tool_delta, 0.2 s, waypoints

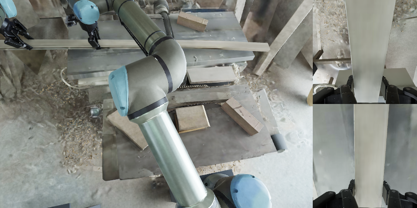R -217 739 680, 16 99 2, -10 0 100, 48. L -531 736 649, 49 87 4, -10 1 100, 48. Camera 799, 9 90 43, 99 -10 0

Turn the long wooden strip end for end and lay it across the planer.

R478504475500500500460 L470485485497500495459
